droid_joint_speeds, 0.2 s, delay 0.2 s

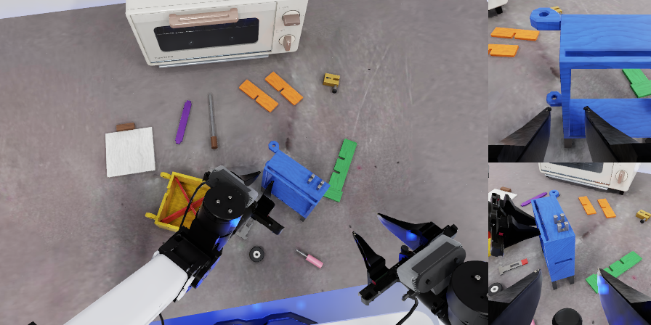R joints 26 28 30 -28 0 -1, 225 -198 190, 79 38 -47, 43 -90 0, 48. L joints -44 107 55 22 1 0, 356 -53 85, 60 -62 -50, -71 -70 0, 29. Camera 153 10 764, 34 -4 -94, -14 -99 0

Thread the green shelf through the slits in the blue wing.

[0.00, 0.00, 0.00, 0.00, 0.00, 0.00, 0.46, -0.01, 0.08, 0.04, 0.05, 0.00, 0.00, 0.68]
